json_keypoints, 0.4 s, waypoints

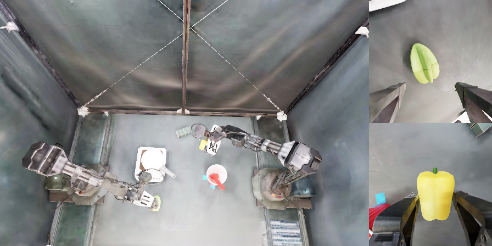R 193 -124 108, 4 32 -95, 96 -27 -5, 39. L -97 142 83, -9 -44 -89, -31 -84 44, 69. Camera -220 5 1234, 43 -1 -90, 2 -100 2
{"right": {"points": [188.6, -162.4, 221.3, 164.8, -116.0, 109.3, 221.3, -131.8, 106.2]}, "left": {"points": [-86.2, 194.9, 190.8, -110.3, 104.9, 103.1, -82.7, 179.6, 63.8]}}

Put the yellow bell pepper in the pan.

{"right": {"points": [153.8, -4.3, 245.3, 128.2, 38.8, 134.2, 170.5, 39.2, 132.7]}}
